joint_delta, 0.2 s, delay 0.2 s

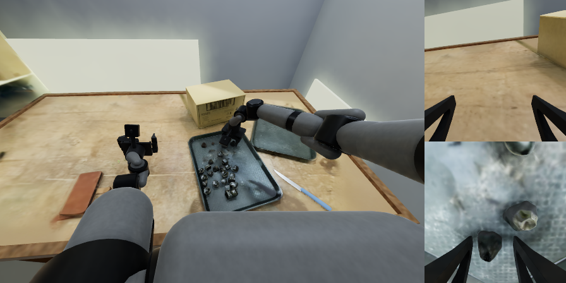R joints -51 13 -54 -59 -42 -25 -75, 568 -44 16, -1 -2 -100, 52 85 -2, 46. L joints 33 19 26 -140 13 23 -7, 502 355 131, 98 15 -12, 13 -98 -15, 89. Torso joints 558. Base. Camera 64 62 550, 69 0 -72, 0 -100 0

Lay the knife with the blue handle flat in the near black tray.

R454599467361572491475501 B500500500
